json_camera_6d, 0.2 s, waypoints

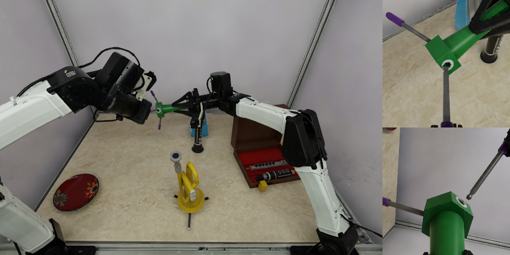R -56 -76 692, -98 17 -2, -9 -63 -77, 26. L -147 -51 582, 21 6 98, 89 40 -22, 9. Camera 659, 0 -77 -64
{"right": {"position": [-0.056, -0.076, 0.692], "rotation": [0.147, 0.757, -0.637, -0.093, -0.630, -0.771], "gripper": 0.026}, "left": {"position": [-0.147, -0.051, 0.582], "rotation": [0.407, -0.913, -0.030, 0.888, 0.404, -0.218], "gripper": 0.009}}

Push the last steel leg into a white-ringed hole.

{"right": {"position": [-0.056, -0.076, 0.692], "rotation": [0.147, 0.757, -0.637, -0.094, -0.631, -0.771], "gripper": 0.016}, "left": {"position": [-0.146, -0.049, 0.583], "rotation": [0.413, -0.910, -0.021, 0.887, 0.408, -0.215], "gripper": 0.003}}
